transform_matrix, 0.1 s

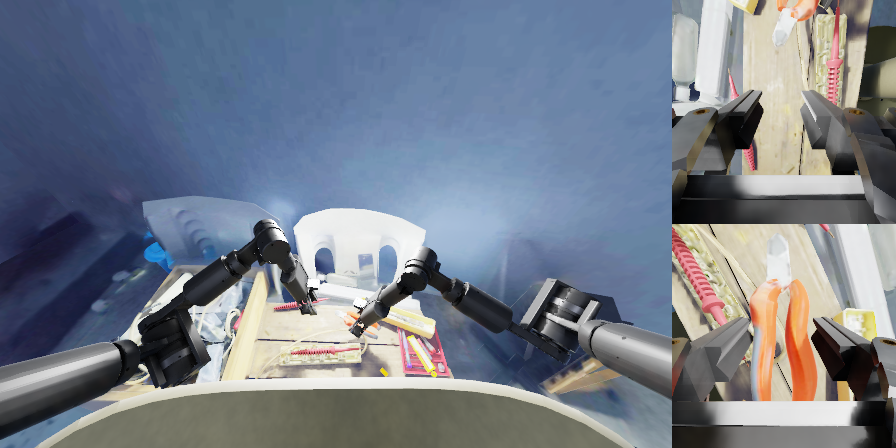R 472 -75 96, 18 32 -93, 88 -48 1, 56. L 499 72 158, 0 -26 -97, -100 0 0, 36. Base. Camera 115 -2 818, 78 -1 -63, -1 -100 0
right matrix: 0.443 0.878 0.179 0.472 0.819 -0.478 0.318 -0.075 0.365 0.005 -0.931 0.096; gripper: 0.056
left matrix: 0.003 -1.000 0.004 0.499 -0.966 -0.004 -0.257 0.072 0.257 -0.003 -0.966 0.158; gripper: 0.036
base: 0.000 0.000 0.000

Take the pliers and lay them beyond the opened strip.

right matrix: 0.260 0.960 0.101 0.483 0.895 -0.279 0.348 -0.047 0.362 0.000 -0.932 0.097; gripper: 0.014
left matrix: 0.004 -1.000 0.004 0.499 -0.966 -0.005 -0.258 0.071 0.258 -0.003 -0.966 0.158; gripper: 0.038
